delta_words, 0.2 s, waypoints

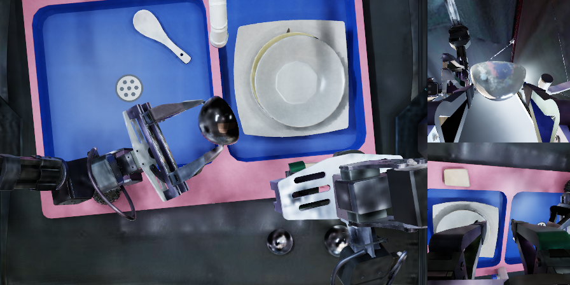R 124 565 -48, -21 98 -3, -96 -21 -17, 28. L -5 611 18, 79 -50 35, -40 1 92, 61. Camera 859, 1 100 -1, 100 -1 0

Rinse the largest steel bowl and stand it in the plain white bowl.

R left 3 down 4 near 2 ccw 1 close 1 L right 9 up 5 away 16 tipaway 2 tipright 4 close 5
